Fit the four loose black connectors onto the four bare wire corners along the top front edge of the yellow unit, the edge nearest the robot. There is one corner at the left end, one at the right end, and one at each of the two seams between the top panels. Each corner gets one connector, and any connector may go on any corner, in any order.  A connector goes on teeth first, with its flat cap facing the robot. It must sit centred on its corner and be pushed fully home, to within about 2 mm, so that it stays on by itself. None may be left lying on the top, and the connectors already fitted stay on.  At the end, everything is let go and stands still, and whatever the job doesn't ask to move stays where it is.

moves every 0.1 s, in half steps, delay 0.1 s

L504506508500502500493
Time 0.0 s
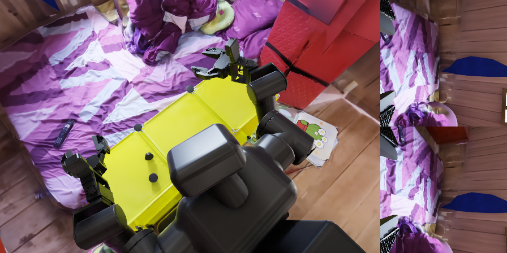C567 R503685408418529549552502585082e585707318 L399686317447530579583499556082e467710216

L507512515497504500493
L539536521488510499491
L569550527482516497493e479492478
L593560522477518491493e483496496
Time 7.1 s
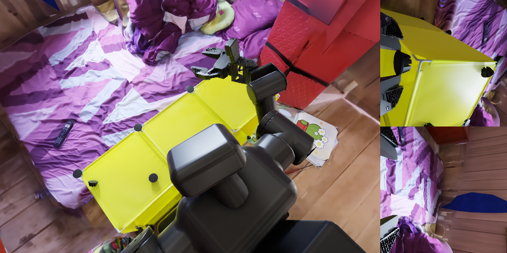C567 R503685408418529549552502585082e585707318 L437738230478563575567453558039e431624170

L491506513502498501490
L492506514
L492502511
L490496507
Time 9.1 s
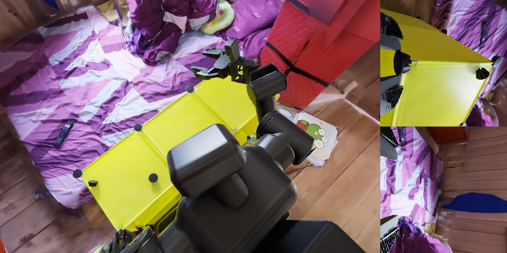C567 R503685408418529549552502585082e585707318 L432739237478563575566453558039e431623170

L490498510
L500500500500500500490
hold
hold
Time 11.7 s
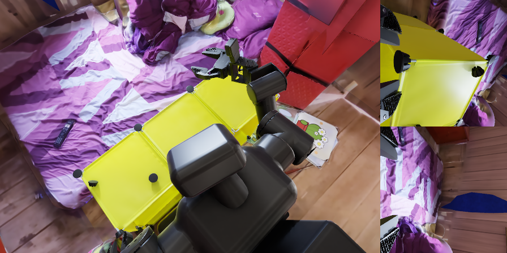C567 R503685408418529549552502585082e585707318 L432735234477560576568453557055e431622170

L510456483506542536500
L505456496512546543500
L499456504513546544500
L496460517515544545500
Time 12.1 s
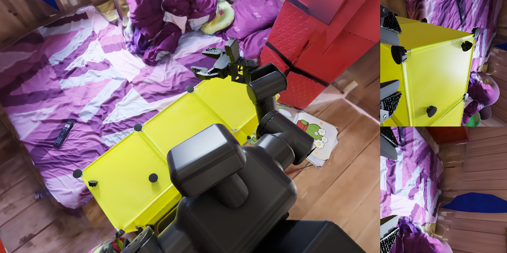C567 R503685408418529549552502585082e585707318 L434726232486551585590470533055e433620169

L490464525516542546500
L485470536518542547500
L484476543520542548500
L483482549520542548500
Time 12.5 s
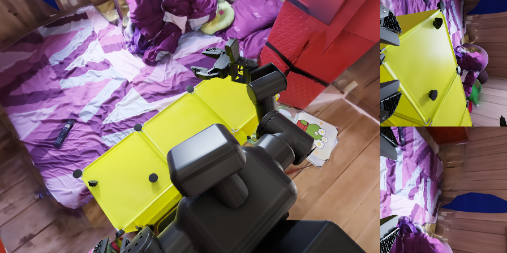C567 R503685408418529549552502585082e585707318 L432719237499538593600500502055e434623167

L483488549520542548500
L481492551517542549500
L481492551517542549500
L480494552517542549500
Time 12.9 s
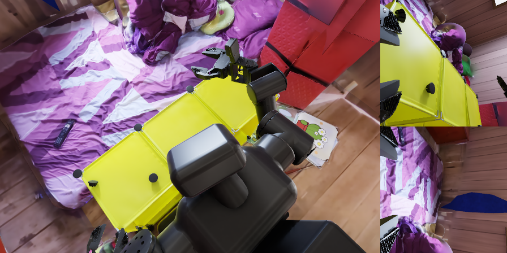C567 R503685408418529549552502585082e585707318 L430716247516528595590534474055e433630167

L482496553517542549500
L482496553517542549500
L480496552515544548500
L478498555512544548500
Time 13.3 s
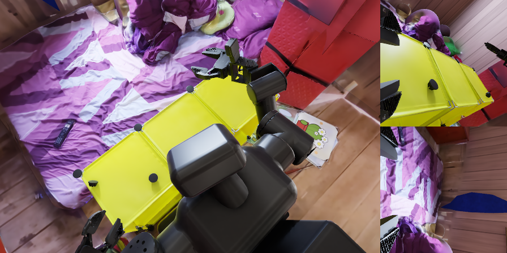C567 R503685408418529549552502585082e585707318 L428716257536527590563564456055e428637171

L477498557512544548500
L477498557511546547500
L475498556508546547500
L475498553506546546500
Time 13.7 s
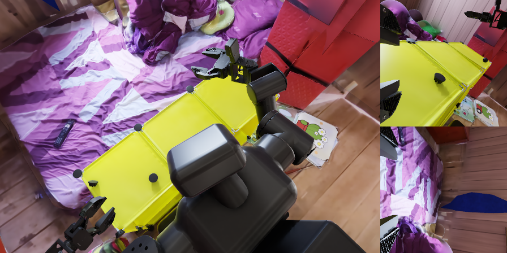C567 R503685408418529549552502585082e585707318 L424716267553535577522582447055e422642179

L474498550505548545500
L472500546500548544500
L472498544498548545500
L469498537494548543500
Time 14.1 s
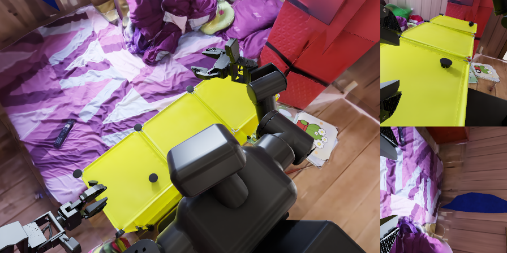C567 R503685408418529549552502585082e585707318 L420717275563554557477582448055e414645192

L469498534493550541500
L468500528491550540500
L469500527489550539500
L467502518485552538500
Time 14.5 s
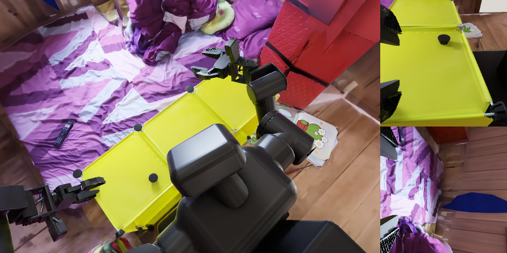C567 R503685408418529549552502585082e585707318 L414718281560574531438567459055e408644209

L465504515482552539500
L464508513482552539500
L463510511481552538500
L465514512479554537500e508446586
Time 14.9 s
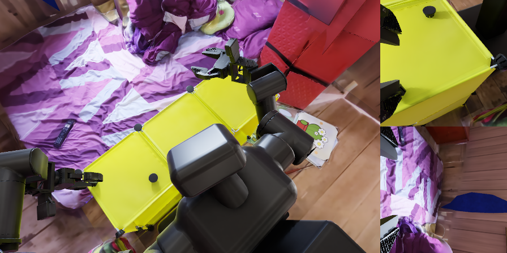C567 R503685408418529549552502585082e585707318 L407719284544590502412543480055e406634226

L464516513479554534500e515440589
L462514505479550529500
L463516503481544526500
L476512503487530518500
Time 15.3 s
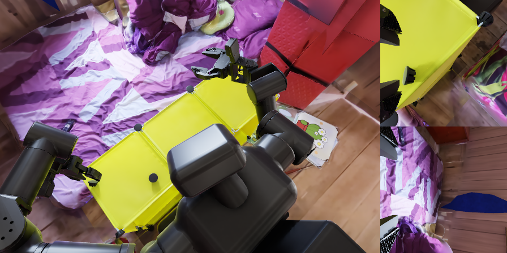C567 R503685408418529549552502585082e585707318 L400722287520595478403522510055e408625241

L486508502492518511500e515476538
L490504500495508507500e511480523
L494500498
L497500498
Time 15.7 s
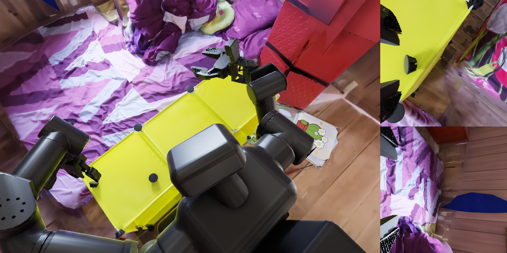C567 R503685408418529549552502585082e585707318 L398724287510595471403516520055e411621248

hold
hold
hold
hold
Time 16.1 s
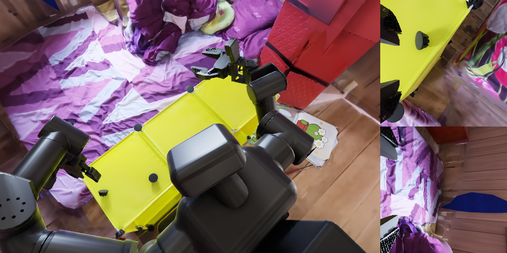C567 R503685408418529549552502585082e585707318 L398724287510595471403516520055e411621248

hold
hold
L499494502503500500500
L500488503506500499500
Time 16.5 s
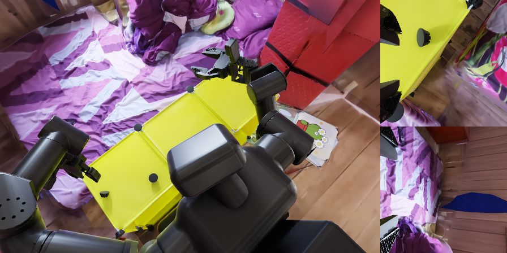C567 R503685408418529549552502585082e585707318 L398724287510595471403516520055e411621247

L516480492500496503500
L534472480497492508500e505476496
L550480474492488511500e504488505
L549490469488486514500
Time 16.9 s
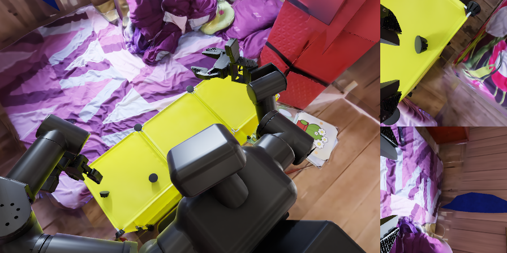C567 R503685408418529549552502585082e585707318 L402720284506595470402511516055e411619246

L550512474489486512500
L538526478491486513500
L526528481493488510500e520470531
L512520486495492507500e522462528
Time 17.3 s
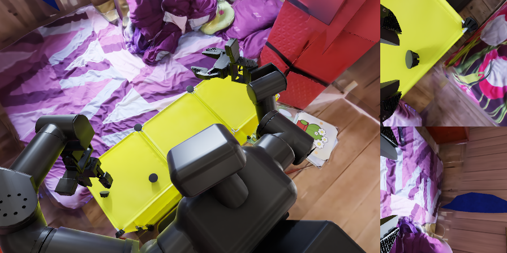C567 R503685408418529549552502585082e585707318 L410723279500593464400503506055e412618250

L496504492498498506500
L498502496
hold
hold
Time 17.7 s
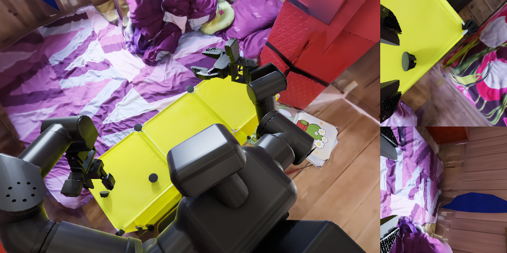C567 R503685408418529549552502585082e585707318 L411724278498593463400500504055e415614253

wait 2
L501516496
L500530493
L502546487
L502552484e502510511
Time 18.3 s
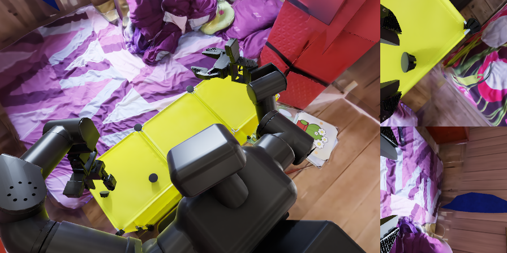C567 R503685408418529549552502585082e585707318 L411728277498593464400500504055e415616254

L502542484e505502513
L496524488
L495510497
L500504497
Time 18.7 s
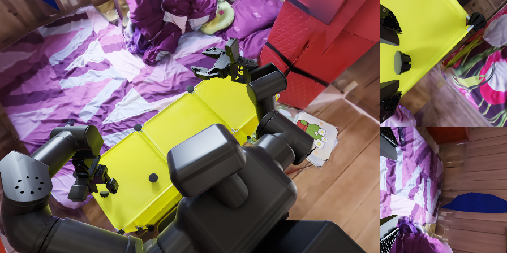C567 R503685408418529549552502585082e585707318 L411735275498593463400500504055e415617255

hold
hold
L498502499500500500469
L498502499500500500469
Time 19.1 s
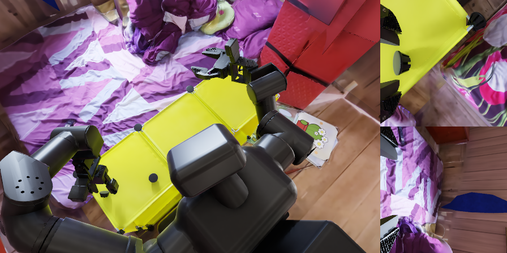C567 R503685408418529549552502585082e585707318 L411735275498593463400500504052e415617255

L498502499500500500476
L500502500500500500486
L500502500500500500486
L500502500500500500486
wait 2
L501492498
L501482498
L510462500502490494490
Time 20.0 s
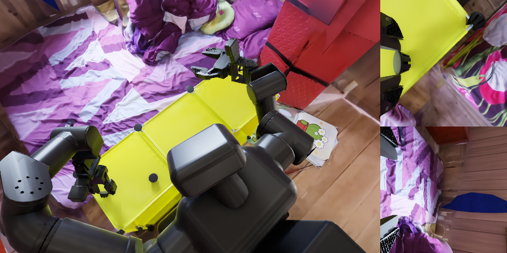C567 R503685408418529549552502585082e585707318 L411735275498593463400500505039e415617254

L520448502504482491490
L544450504508466479490e501462471
L564458503509452470490e498468462
L569468500507446466490
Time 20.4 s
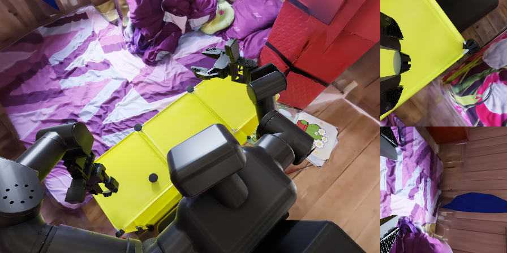C567 R503685408418529549552502585082e585707318 L419726275516593468402512487039e414612250

L570474501507446463490
L572482502505448459490
L572486502503448458490
L572490499498448457490
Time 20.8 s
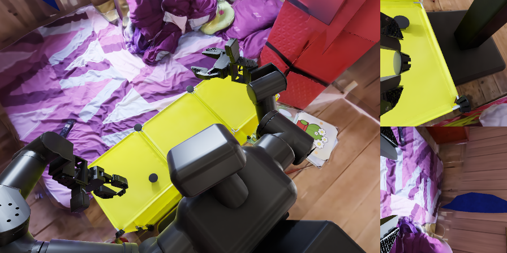C567 R503685408418529549552502585082e585707318 L434721276551585484421539453039e411613240

L570492498497450456490e485530465
L566494497494452457490e486538468
L564496496491454454490
L566496497489452453490
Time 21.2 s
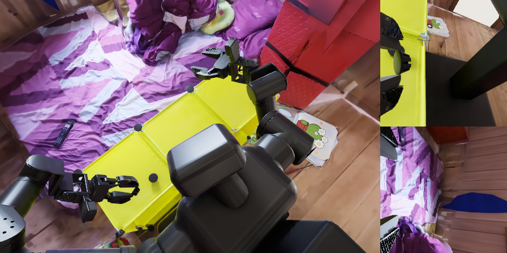C567 R503685408418529549552502585082e585707318 L449719276577564506457557430039e408619232

L564496496489454453490
L562494495488456452490
L560492496486456451490
L558486494483456451490e499564443
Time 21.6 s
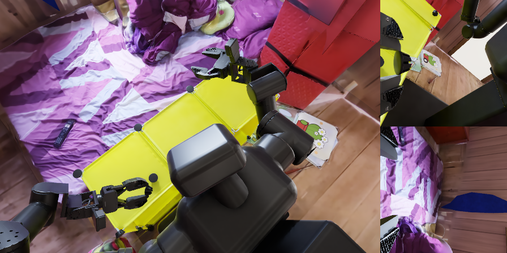C567 R503685408418529549552502585082e585707318 L461717277588537530503559419039e406630225

L558482494481458450490e503564436
L554478497483458448490
L553476498480460449490
L550484491477462449490
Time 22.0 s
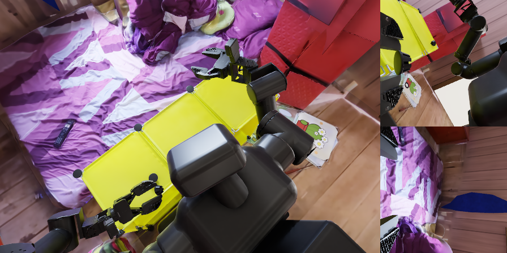C567 R503685408418529549552502585082e585707318 L472713277584511553545540420039e407642214

L549494486474462450490e519558442
L547506482470464452490e524560439
L543512484468462452490
L542518493468464452490
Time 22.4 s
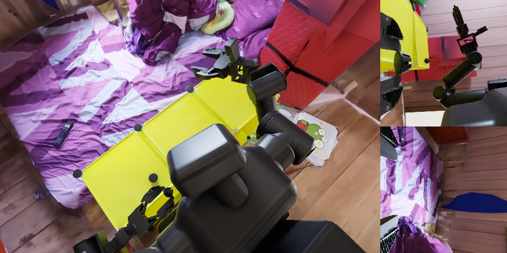C567 R503685408418529549552502585082e585707318 L481713275568498574574505433039e410652205

L542522496466466451490
L543522501467470450490e526564487
L545522502467470450490e532564483
L539528503464466450490
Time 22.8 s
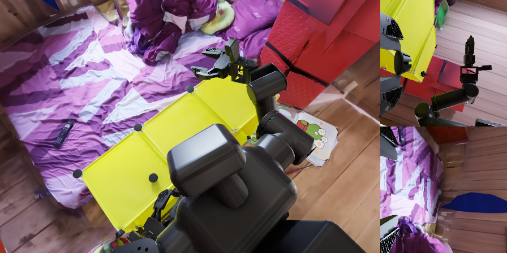C567 R503685408418529549552502585082e585707318 L488718275547498588582465456039e415665203

L538530502463468452490
L529546508464466455490
L517560517463462459490e547564492
L512564528465460460490e551562490
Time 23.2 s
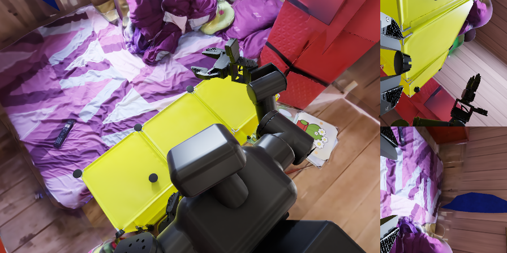C567 R503685408418529549552502585082e585707318 L493727276524511596573432490039e422678202

L508562533465460460490
L511544537469464464490
L515526538475468465490
L512510528486478475490e534524483
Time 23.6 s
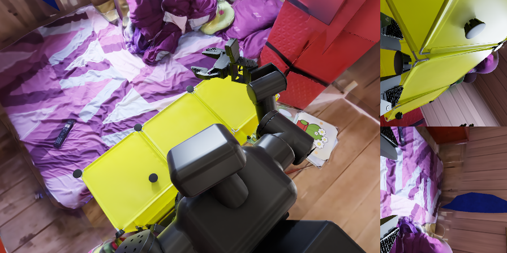C567 R503685408418529549552502585082e585707318 L495738282503531595551418525039e431688202

L511504520492486484490e525510471
L498504506493492493490
L498500506
L496500502
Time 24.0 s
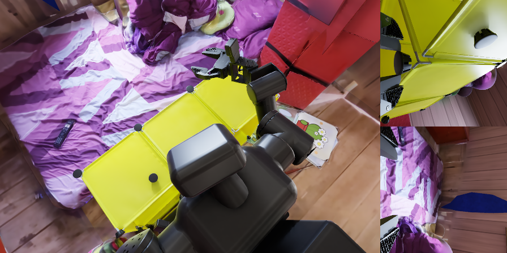C567 R503685408418529549552502585082e585707318 L497739285499537593540415535039e435691200

hold
hold
L495502507
L494504513502500501490
L495502511
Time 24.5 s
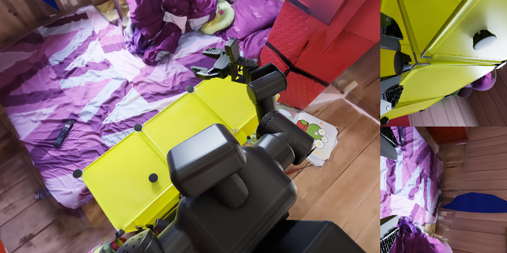C567 R503685408418529549552502585082e585707318 L496740286499537593540415535039e435691200

L493500507e501492481
L490498503e501488474
L484498501
L488494504
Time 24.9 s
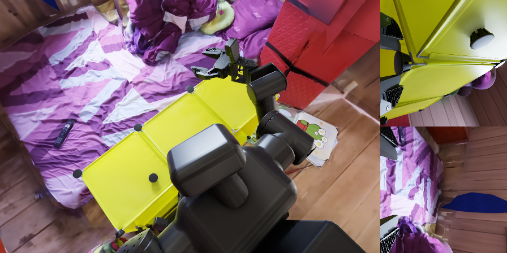C567 R503685408418529549552502585082e585707318 L495740287499537593540415534039e435690198

L490496507
L490500510
L488500514e501496491
L487498515e503496490
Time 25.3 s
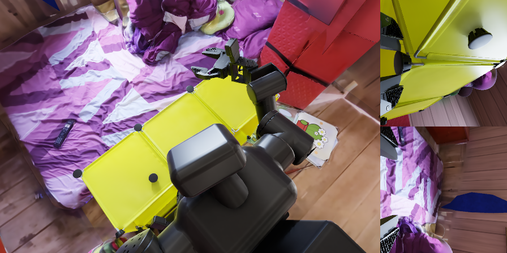C567 R503685408418529549552502585082e585707318 L494740288500537593541415534039e434689198

L489498512
L489498512
L490498510
L493498510
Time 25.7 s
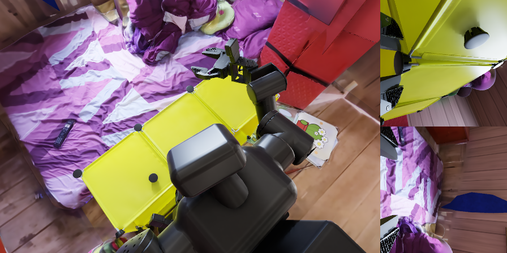C567 R503685408418529549552502585082e585707318 L492740290499537593540415534039e433688197

L494500508
L495500507
L495500507e503498492
L494500508e503498492
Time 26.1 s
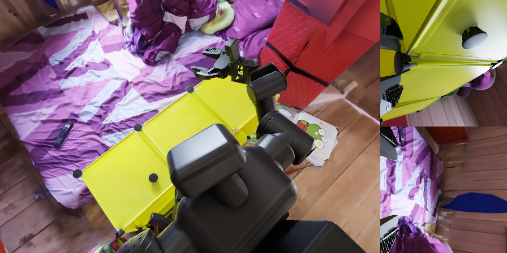C567 R503685408418529549552502585082e585707318 L492740291499537593540415534039e433688197

L500500500
hold
hold
hold
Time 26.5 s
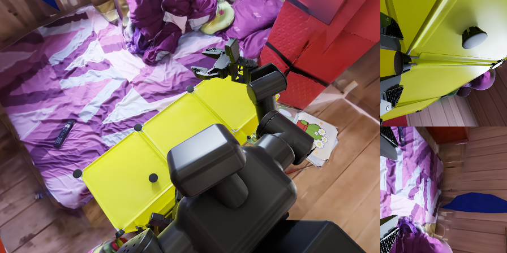C567 R503685408418529549552502585082e585707318 L492740291499537593540415534039e433687196

hold
L500500500
L501500498
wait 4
L499500502
L495500507
L497500505500500500518
L498500503500500500518
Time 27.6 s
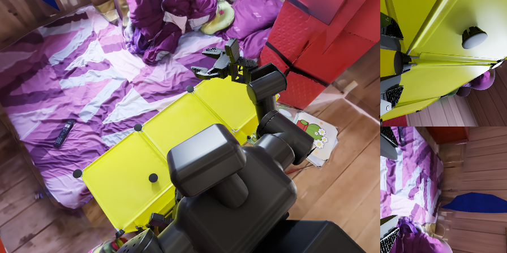C567 R503685408418529549552502585082e585707318 L492740291499537593540415534039e434688196

L498500503500500500515
L500500500500500500506
L503496490
L504494481
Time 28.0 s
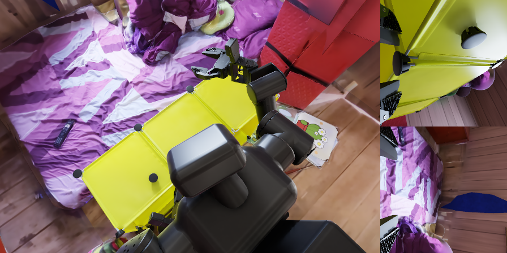C567 R503685408418529549552502585082e585707318 L491740291499537593540415534055e433687196

L499488463
L493482451
L471472430
L451462416e476402424
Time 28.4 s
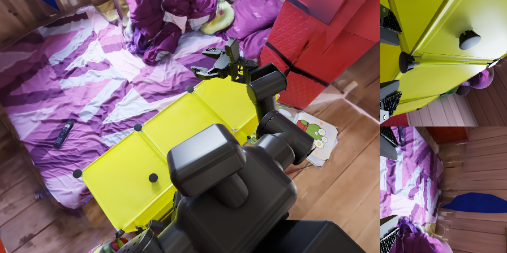C567 R503685408418529549552502585082e585707318 L490736284499536593540415533055e432682190

L433460415e475374418
L425462420
L428466432
L433470443
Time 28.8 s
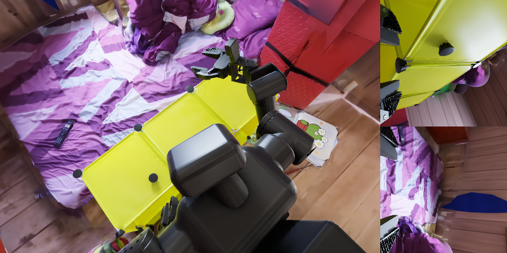C567 R503685408418529549552502585082e585707318 L478728268500536593540415533055e428659176

L452480461
L466488476
L487494491
L492496497
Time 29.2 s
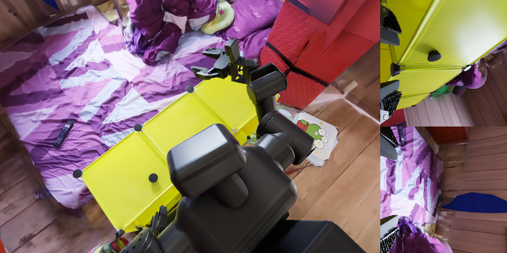C567 R503685408418529549552502585082e585707318 L470724260499537593540415534055e430642170

L499498502
hold
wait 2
R514508498501496496493
R529516494501490491493
